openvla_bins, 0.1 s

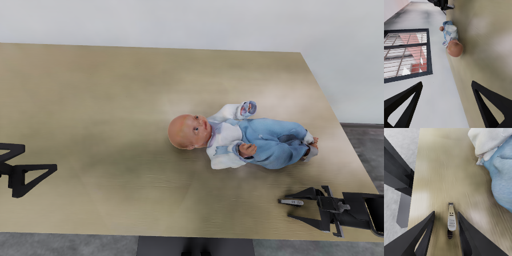R 273 215 400, -71 23 66, 18 -85 49, 45. L -299 63 279, 87 -26 42, -23 52 82, 99. Base. Camera 465, 1 -50 -87

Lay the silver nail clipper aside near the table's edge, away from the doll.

128 128 128 128 128 128 118 128 128 128 128 128 128 253 128 128 128
